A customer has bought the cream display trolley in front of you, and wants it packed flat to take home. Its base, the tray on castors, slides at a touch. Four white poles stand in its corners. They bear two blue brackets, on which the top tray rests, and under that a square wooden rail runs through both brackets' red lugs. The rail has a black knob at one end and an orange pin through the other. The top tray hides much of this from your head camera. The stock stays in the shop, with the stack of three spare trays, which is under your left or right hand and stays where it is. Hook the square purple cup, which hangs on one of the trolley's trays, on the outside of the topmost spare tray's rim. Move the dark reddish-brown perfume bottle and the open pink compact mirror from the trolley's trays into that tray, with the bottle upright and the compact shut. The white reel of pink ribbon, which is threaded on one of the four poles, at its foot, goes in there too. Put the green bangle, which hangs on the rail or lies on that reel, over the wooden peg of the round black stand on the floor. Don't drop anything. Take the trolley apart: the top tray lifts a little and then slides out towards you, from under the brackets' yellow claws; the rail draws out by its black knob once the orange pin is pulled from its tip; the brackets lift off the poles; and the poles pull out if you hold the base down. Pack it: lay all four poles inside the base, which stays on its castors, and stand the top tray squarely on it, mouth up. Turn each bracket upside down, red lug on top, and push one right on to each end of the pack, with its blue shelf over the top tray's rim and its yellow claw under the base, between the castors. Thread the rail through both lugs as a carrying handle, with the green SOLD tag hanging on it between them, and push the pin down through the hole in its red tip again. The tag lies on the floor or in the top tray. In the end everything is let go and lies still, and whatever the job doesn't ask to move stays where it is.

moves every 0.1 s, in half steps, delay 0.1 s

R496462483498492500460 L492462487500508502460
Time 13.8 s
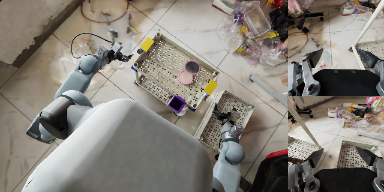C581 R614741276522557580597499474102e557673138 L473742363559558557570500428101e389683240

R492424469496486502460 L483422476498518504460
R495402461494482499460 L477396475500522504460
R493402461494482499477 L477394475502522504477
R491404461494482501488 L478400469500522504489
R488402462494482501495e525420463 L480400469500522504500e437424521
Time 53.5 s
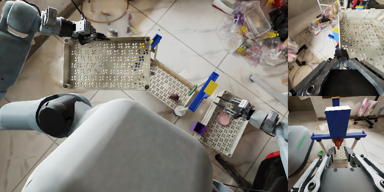C581 R584703278432553550559500581033e614615167 L459667338581558509501514401002e360641252

L435518524498480496499
L435522524498480496499e501488456
L439526525498482496499e498482464
L437534525497482496499
L439536523495480495499
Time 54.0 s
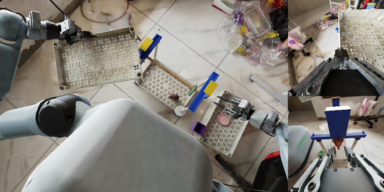C581 R584703278432553550559500581033e614615167 L443673345580556521517512402002e360640242

L443542523495480495499
L447546524496482498499
L449546522496484498499e502494486
L453546523498484496499e501496490
L453554521496484498499
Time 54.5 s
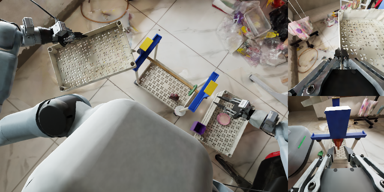C581 R584703278432553550559500581033e614615167 L429683351578554532533509406002e361641237

L455556521494484497499
L459554523496484498499
L463556524496484498499
L465558522496486498499
L469560522498486498499
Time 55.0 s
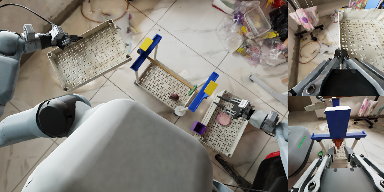C581 R584703278432553550559500581033e614615167 L418697356573555541546505411002e362643236

L471562525498486498499
L475562523496486498499
L477564525496486500499
L483564526496488500499
L487562525498490498499
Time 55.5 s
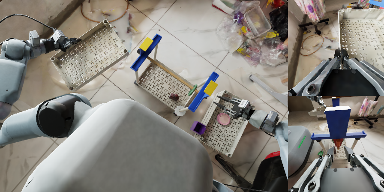C581 R584703278432553550559500581033e614615167 L410714362568556548557503418002e364648239

L489564527498488500499
L489568527496488500499
L493564525496490500499
L497566528498490500499
L501566528498490500499e519542522
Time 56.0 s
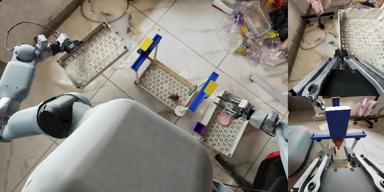C581 R584703278432553550559500581033e614615167 L407731368562558553565501424002e366655244

L503566527498490500499
L507564529496490500499
L509568527496490500499
L511564527498490500499
L515564528498492502499
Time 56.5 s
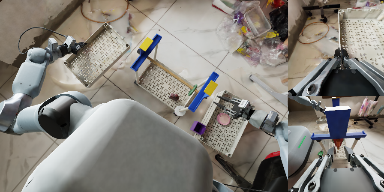C581 R584703278432553550559500581033e614615167 L406748374556560557571500430002e370664250

L521566527496492502499
L523562529498492500499
L525562527498492500499
L527564527496492502499
L531562530496494502499
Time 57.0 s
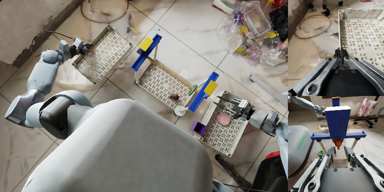C581 R584703278432553550559500581033e614615167 L410765380550563559576500435002e377673257

L535558530498494502499
L535558528498494502499
L537558525498494502499
L533552524498494502499
L526534519
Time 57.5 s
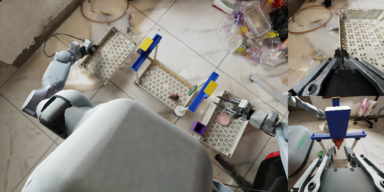C581 R584703278432553550559500581033e614615167 L416780386545566560580500440002e386681265

L516528514
L511528509
L511530505
L512524503
L509516507
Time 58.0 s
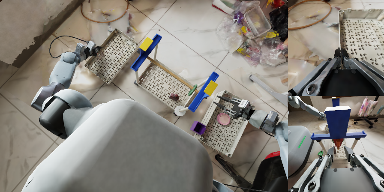C581 R584703278432553550559500581033e614615167 L418789388544567560581500441002e391685269

L509510507
L509508505
L507510505
L508512503
L509508505
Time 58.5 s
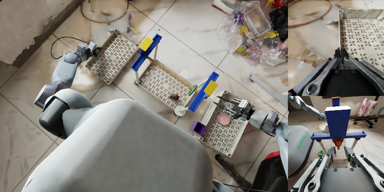C581 R584703278432553550559500581033e614615167 L418792388544567560581500441002e394686272

L510504503500500498535
L508504503500500500535
L506502503500502500528
L508500503500502500510
L508498503
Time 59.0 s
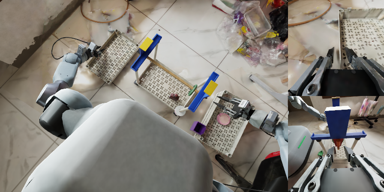C581 R584703278432553550559500581033e614615167 L419794388544567560581500441035e395686273

L506498503
L506498503
L506498503
L506498503
L506498503
L506498503
L506498503
L504498502
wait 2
